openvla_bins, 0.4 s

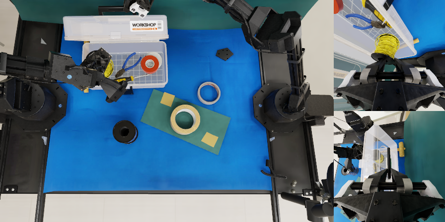R -128 -323 623, -69 25 68, -3 -95 32, 10. L -268 -164 723, -29 -35 89, -67 74 7, 27. Camera 793, 4 -20 -98

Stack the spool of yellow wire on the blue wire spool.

128 128 128 128 128 128 0 132 133 87 128 127 125 0
